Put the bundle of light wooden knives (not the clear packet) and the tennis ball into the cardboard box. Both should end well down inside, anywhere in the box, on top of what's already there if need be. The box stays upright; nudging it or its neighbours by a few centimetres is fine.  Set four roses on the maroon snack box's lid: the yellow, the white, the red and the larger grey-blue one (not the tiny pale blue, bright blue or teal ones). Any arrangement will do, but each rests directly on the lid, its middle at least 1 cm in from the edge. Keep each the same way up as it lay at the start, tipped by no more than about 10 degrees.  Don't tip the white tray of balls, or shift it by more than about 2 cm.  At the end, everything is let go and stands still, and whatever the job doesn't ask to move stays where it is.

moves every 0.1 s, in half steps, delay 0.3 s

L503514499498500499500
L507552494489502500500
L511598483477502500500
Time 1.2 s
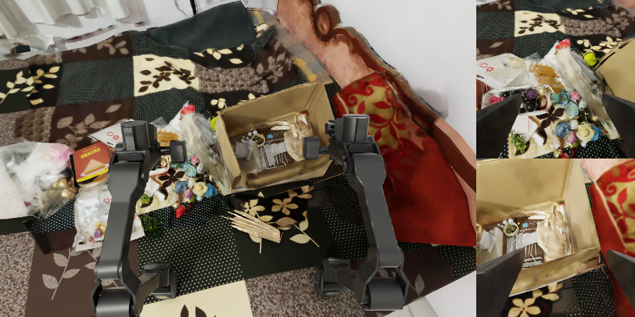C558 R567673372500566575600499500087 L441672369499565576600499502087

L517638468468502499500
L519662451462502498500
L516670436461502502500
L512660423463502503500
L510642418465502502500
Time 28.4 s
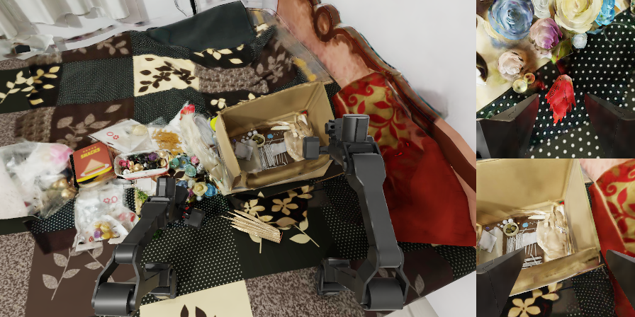C558 R567673372500566575600499500087 L450738342514592537594499467049

L501510498
L501510498
L500506500
L500508500
L501510498
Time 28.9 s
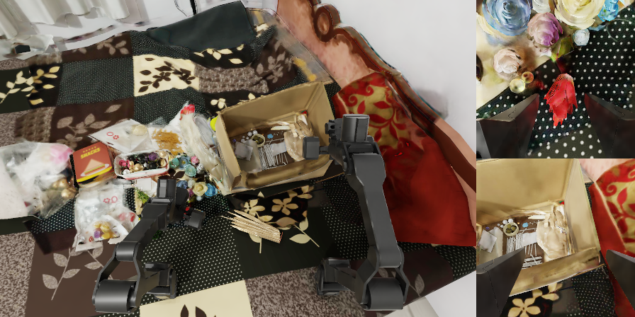C558 R567673372500566575600499500087 L450740341514592537594499467049

L501510498
L500506500
L500500500
L500500500
L501500498
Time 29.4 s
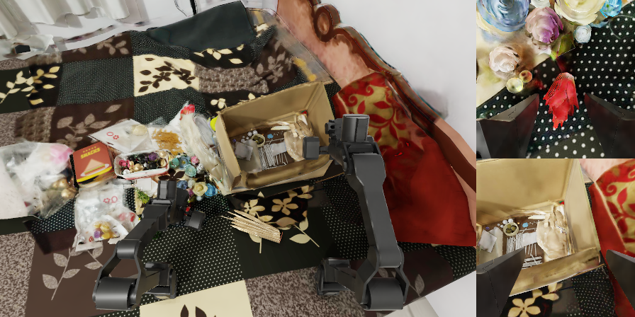C558 R567673372500566575600499500087 L450741341514592537594499467049

L501498498
hold
L500496500
L500494500
L500496500500500500495
L500498500500500500495
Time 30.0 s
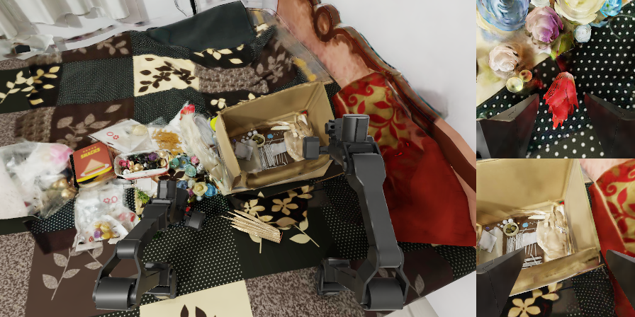C558 R567673372500566575600499500087 L450741341514592537594499467049

L500500500502500501490
L500500500500500500490
L500500500500500500490
L500500500500500500490
L500500500500500500490
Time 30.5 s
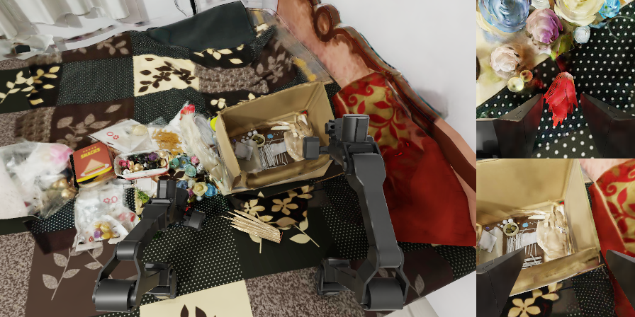C558 R567673372500566575600499500087 L450741341514592537594499467029

L500500500500500500490
L500500500500500500495
L500500500500500500491
L500500500500500500495
L500500500500500500495
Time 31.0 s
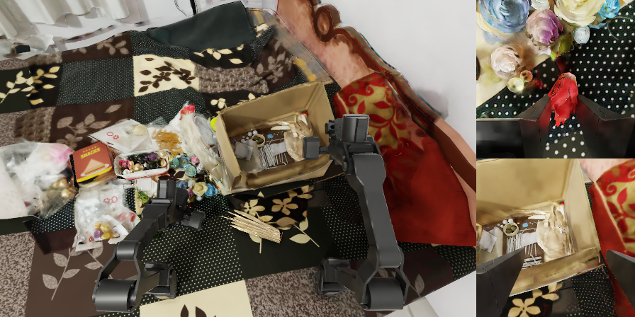C558 R567673372500566575600499500087 L450741341514592537594499467022

L500466504500492500495
L499432508500482500505
L498402516502470501500
L497394520500462500500
L499388532500458500500
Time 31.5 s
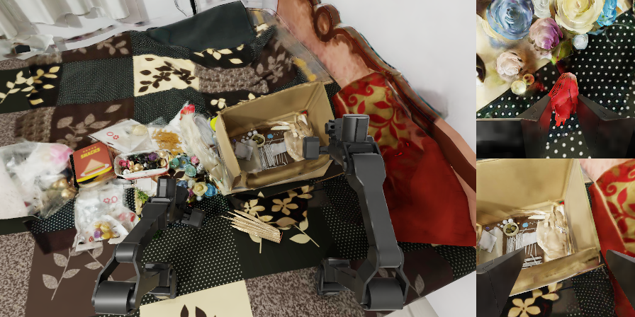C558 R567673372500566575600499500087 L450734342512592538596499472021

L496390533500458500500
L497394535500460500500
L497396535500460500500
L498394538500458500500
L497392540500458500500
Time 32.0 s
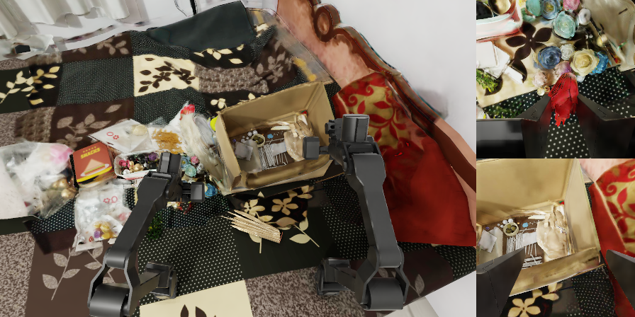C558 R567673372500566575600499500087 L450707350497592540600501506021

L497436525500476500500
L499478508500492500500
hold
hold
hold
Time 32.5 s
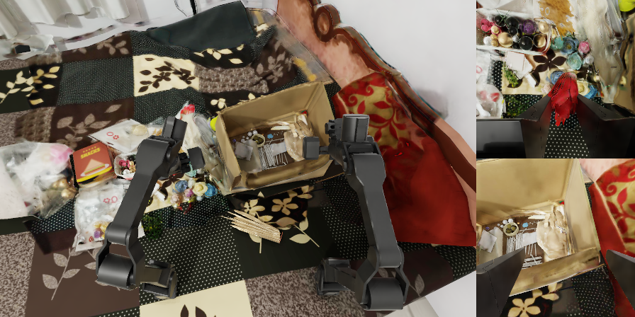C558 R567673372500566575600499500087 L449689357486592537595502531021

hold
L494500510
L474498533500494500500
L441496563500486500500
L407496591498480499500
L368504603498476499500
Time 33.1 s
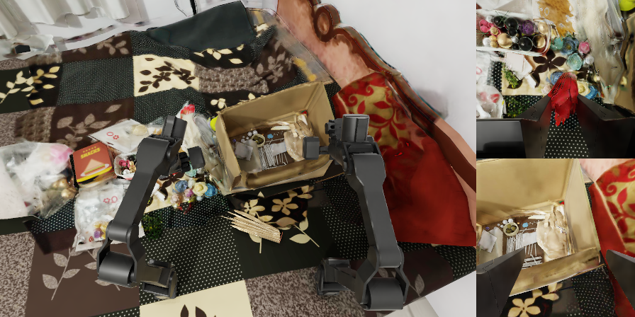C558 R567673372500566575600499500087 L448689360486592537595502532021

L331514604499472497500
L298528589501470498500
L276540568500470500500
L269550537500472500500
L278554509500474500500
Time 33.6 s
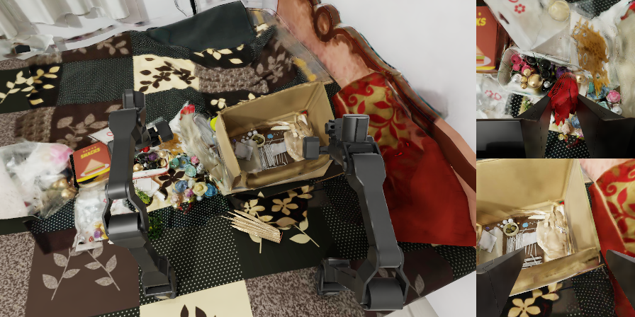C558 R567673372500566575600499500087 L412692384480593532585501552021

L306552485502478501500
L352542477502484501500
L413526481502492501500
L466510493
L496502500
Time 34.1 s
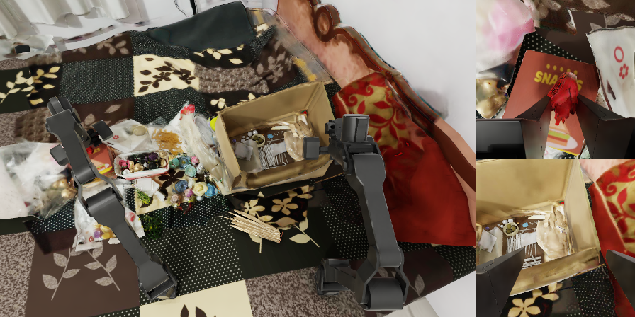C558 R567673372500566575600499500087 L361706385473593527572501569021

hold
hold
hold
hold
L500512500
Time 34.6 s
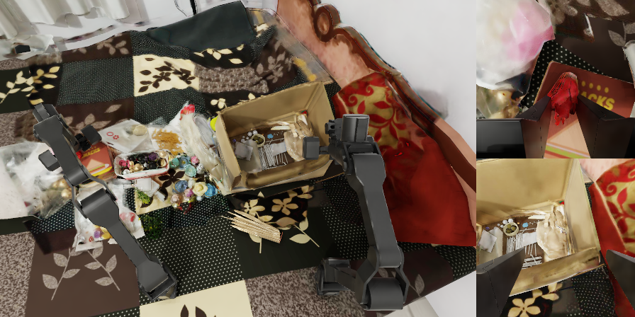C558 R567673372500566575600499500087 L357707384473592527572500570021

L500524500499500497500
L500522500
L498510499500498500523
L500504500500500500523
L499498497500500500514
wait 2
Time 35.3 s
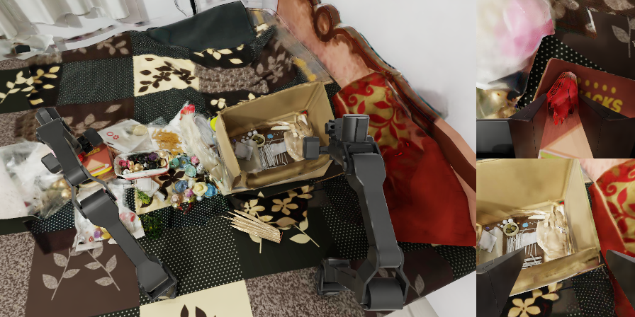C558 R567673372500566575600499500087 L357711384474593527572500570047

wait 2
L508470495
L519442490498498499500
L537426478
L548426469497496497500
L557430464497496497523
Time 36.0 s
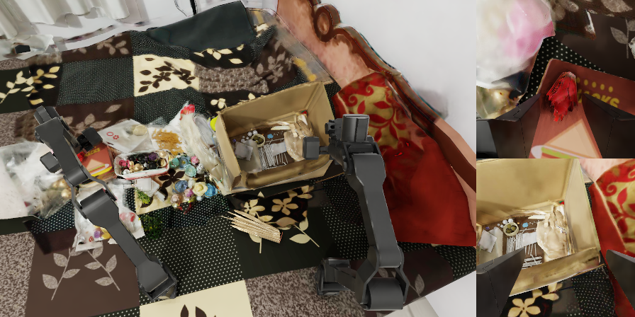C558 R567673372500566575600499500087 L359705383474593526572500570043

L562432462497496497523
L567438459497496497511
L568440458
L569442456499496497500
L571446455
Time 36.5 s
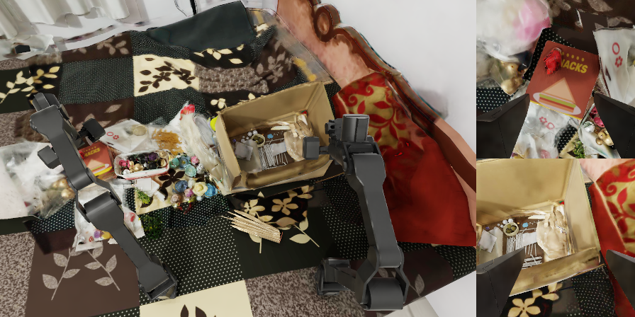C558 R567673372500566575600499500087 L373687375475594524569500572066

L543468472
L514490491
hold
hold
hold
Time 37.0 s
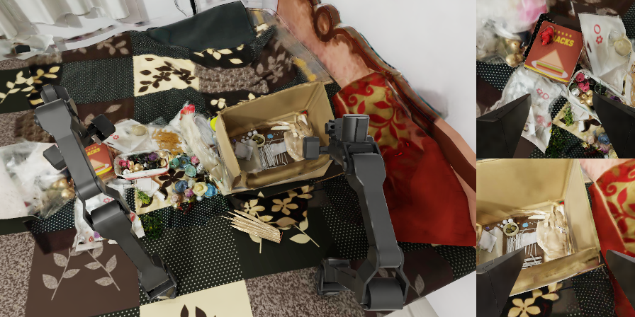C558 R567673372500566575600499500087 L385676367475594524568500574066

hold
L505504504
L523518518497498497500
L551534535498498495500
L579552546498496493500
L603570550497496492500
L623580548497494492500
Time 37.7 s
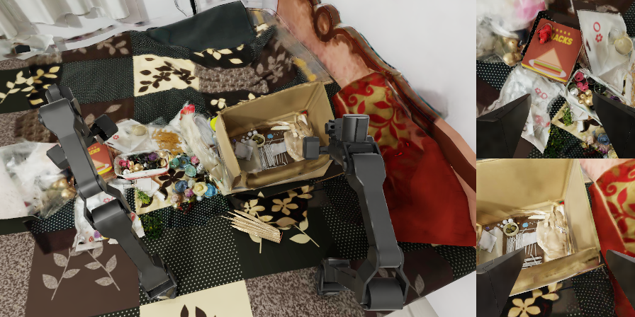C558 R567673372500566575600499501087 L390680370476595522567500574066

L643590536496494494500
L654598519496492494500
L656600500495494496500
L653598482496494499500
L640594464497494501500
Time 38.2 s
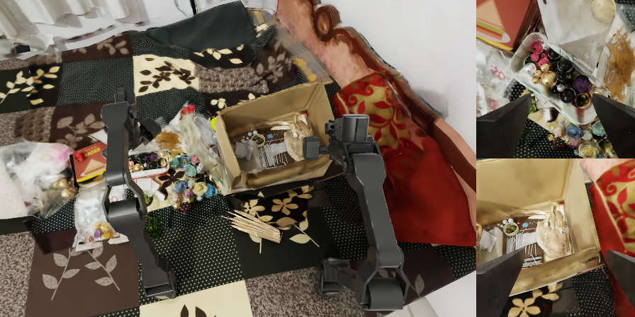C558 R567673372500566575600499500087 L422701380479596516564501577066

L625588450499494502500
L601576445
L578562447501496503500
L554544459
L532526474
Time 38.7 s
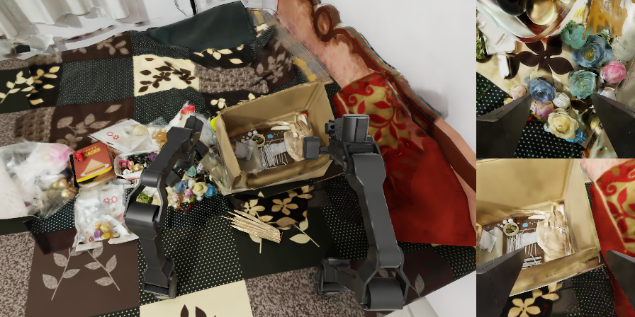C558 R567673372500566575600499500087 L455724370477596513561504579066

L511508489
hold
hold
hold
hold
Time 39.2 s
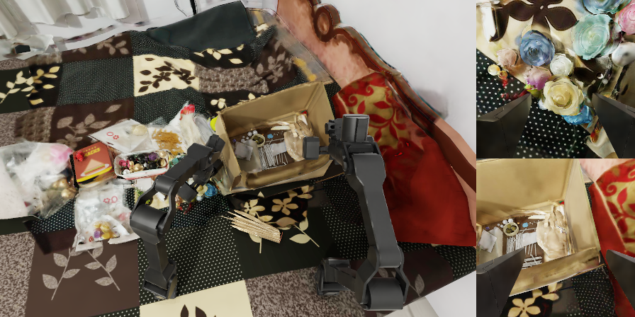C558 R567673372500566575600499500087 L462730364475596514560504580066

hold
L502504501500496500500
L500506500500494500500
L502510501500494500500
L502510501500494500500
L504510501500492500500
L504510500500492500500
L502508501500494500500
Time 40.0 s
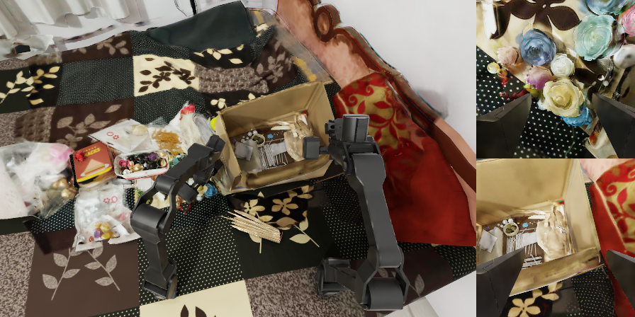C558 R567673372500566575600499501087 L462731364474596513556504582066

L502510501
L500510500
L500510500
L500508500
L500508500
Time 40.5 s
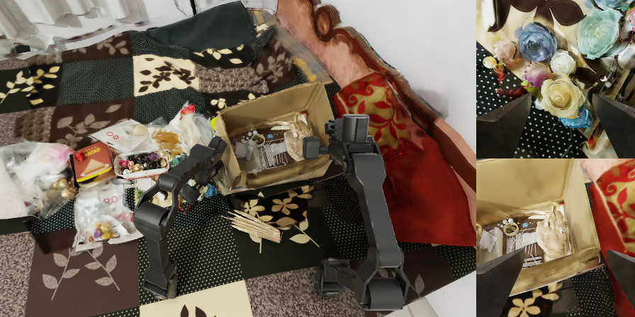C558 R567673372500566575600499500087 L463733364474596512553504585066

L502508501
L500510500
L500508500
L500508500
L500508500
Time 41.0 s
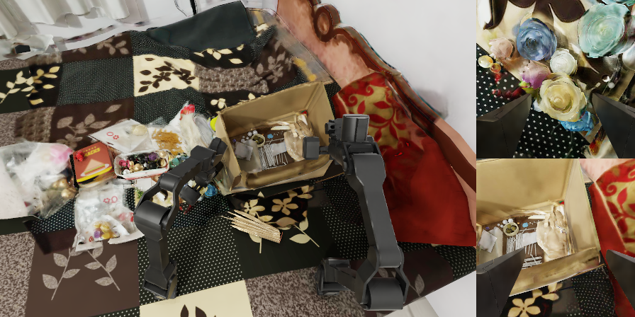C558 R567673372500566575600499500087 L463735364474596512553504585066

L500510500
L500508500
L500508500
L500508500
L500510500
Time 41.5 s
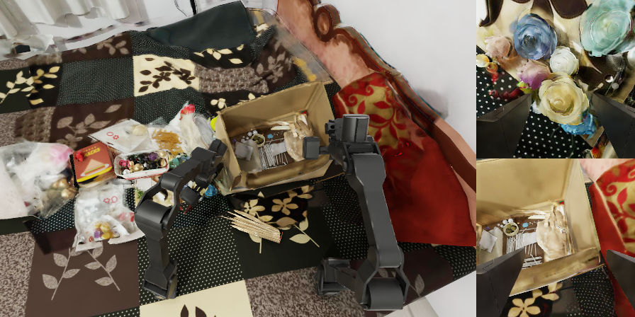C558 R567673372500566575600499501087 L463737364474596512553504585066

L499508502
L499506502
L500508500
L500510500
L500508500
